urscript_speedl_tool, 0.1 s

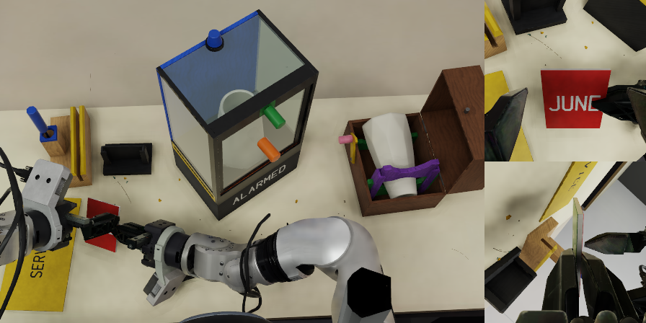R -176 807 280, -88 30 37, -46 -73 -50, 4. L -208 780 297, 46 73 50, 88 -31 -37, 77. Camera 875, 1 90 44, 100 -1 0

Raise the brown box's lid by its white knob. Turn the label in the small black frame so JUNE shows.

speedl(in_tool([0.000, 0.000, 0.000, 0.00, 0.00, 0.00]), a=5) # right
rq_move(255) # right
speedl(in_tool([0.009, -0.007, 0.053, 0.02, -0.01, 0.00]), a=5) # left
rq_move(13) # left
